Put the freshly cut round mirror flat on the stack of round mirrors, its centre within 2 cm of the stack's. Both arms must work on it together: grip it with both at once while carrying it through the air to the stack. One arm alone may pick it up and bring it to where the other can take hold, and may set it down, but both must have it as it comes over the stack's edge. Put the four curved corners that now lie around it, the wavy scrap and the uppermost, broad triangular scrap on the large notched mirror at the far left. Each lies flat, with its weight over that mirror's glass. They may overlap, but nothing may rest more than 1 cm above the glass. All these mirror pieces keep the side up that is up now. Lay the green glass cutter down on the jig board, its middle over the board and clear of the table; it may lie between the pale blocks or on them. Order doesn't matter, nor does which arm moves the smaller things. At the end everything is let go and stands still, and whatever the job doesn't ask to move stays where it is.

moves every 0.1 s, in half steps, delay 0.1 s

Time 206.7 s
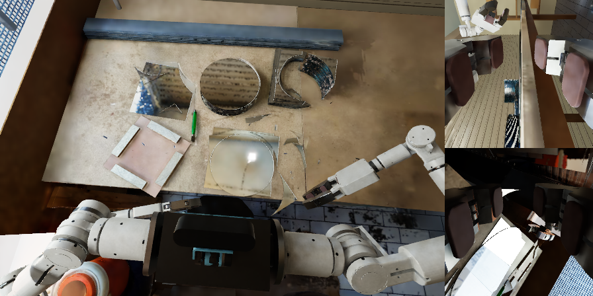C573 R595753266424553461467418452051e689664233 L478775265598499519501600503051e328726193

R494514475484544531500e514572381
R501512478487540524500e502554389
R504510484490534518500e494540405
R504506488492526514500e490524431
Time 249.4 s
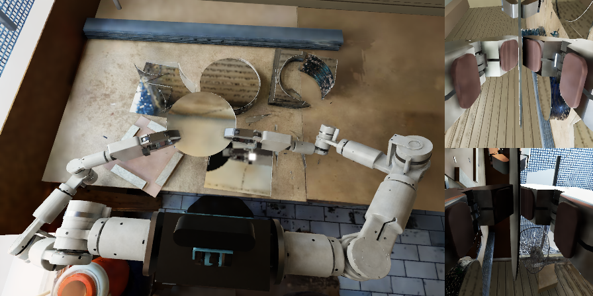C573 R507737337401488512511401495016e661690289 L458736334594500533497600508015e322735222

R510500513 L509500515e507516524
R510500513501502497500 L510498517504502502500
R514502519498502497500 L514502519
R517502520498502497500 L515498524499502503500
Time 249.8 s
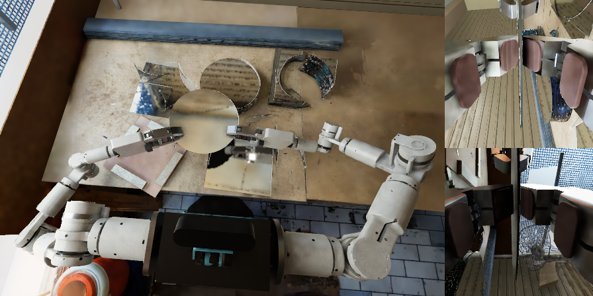C573 R509737341401491514509401495016e662688289 L460736338595502531495600508015e323737228

R517502520500502496500 L516500523
R517502520 L516500523
R515502521500502496500 L516500523499502503500
R510502513 L512498516
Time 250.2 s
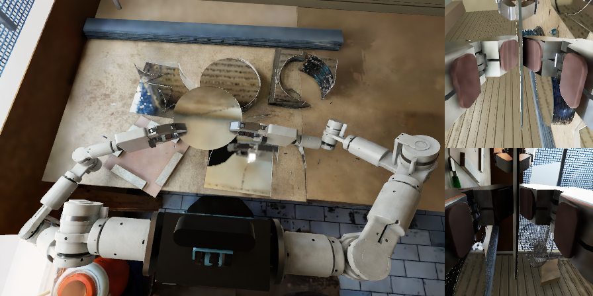C573 R513737345401493515506400496016e662685288 L464736343595504530494600507015e324739235

R513500513 L510500517e510512524
R515502517501502497500 L514502519500502500500e513516529
R515504521500502496500 L516500523
R517502520498502497500 L515500524499502503500
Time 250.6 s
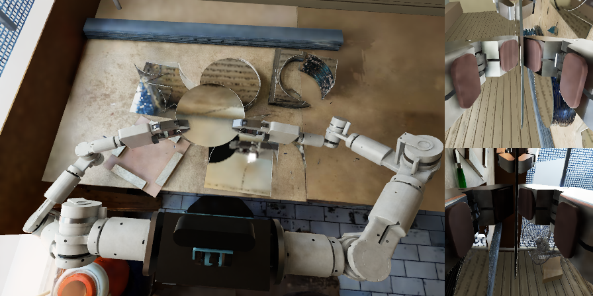C573 R516738349401496516504400496016e663683288 L467737347596505529493599507015e325740241

R516502518500502496500 L516502523
R516502518500502496500 L516500523
R510500513 L510498513
R509502511501500497500 L509500515499502503500
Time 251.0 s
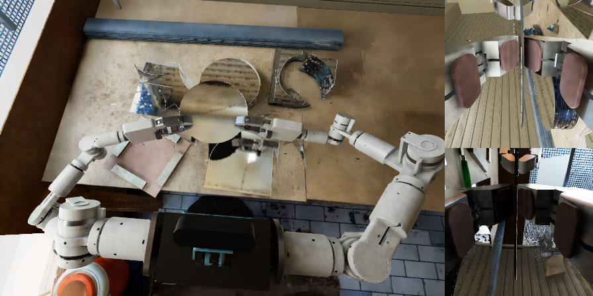C573 R519738352402499518501400497016e663680287 L470738351596506528492599507015e327741248

R513504518500502496500 L514504522
R515504521500502496500 L515500524501502502500
R514502519498502497500 L515502521
R514504519498502497500 L515502524499502503500
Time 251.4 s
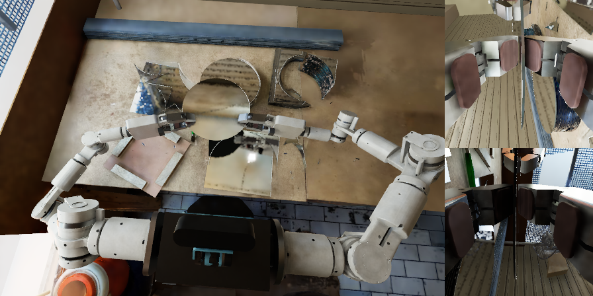C573 R522739356402501519498400497016e663679287 L473738355596508527490599507015e329741254

R512502516500502496500 L513500520
R513504518 L513500520501502502500
R513504518498502497500 L514504522498504501500
R513508520498504497500 L513504525
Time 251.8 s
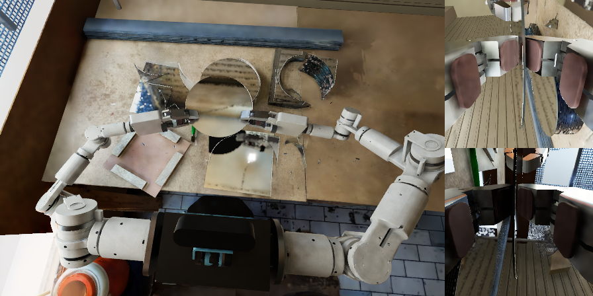C573 R525740360402504520495400498016e663677287 L476739360596509525489599506015e331741261

R511506519500502496500 L514504527499502503500
R513506518500502496500 L515504524
R514506519500502496500 L515502524501502502500
R513508518498502497500 L514506522499504503500
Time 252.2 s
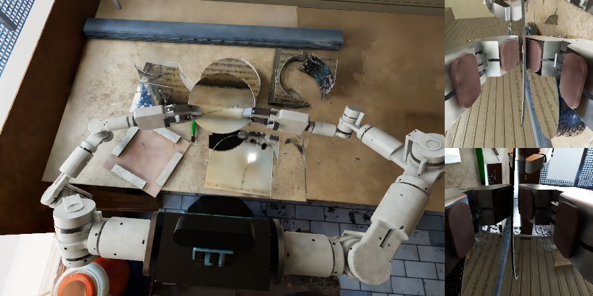C573 R528741364403507522492400499016e663675287 L479740365597511523488599506015e335741268

R511508519498504497500 L512506523
R511508519 L513506525499502503500
R511508519499502498500 L513508525
R511510519498504497500 L513506525499502503500
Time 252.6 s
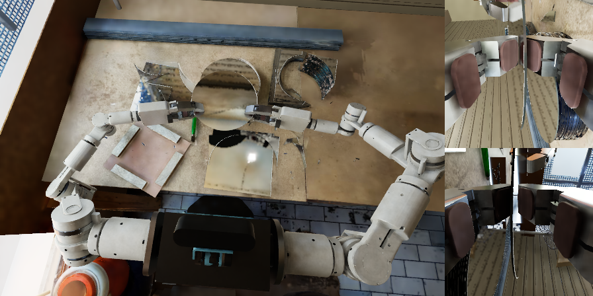C573 R531743368403510524490401500016e662674288 L481742370597513521486599505015e338741274

R512510516 L513508520
R509512515498502497500 L510510520499502503500
R509516518497502495500 L510514520498502504500
R507516515497502495500 L510514520
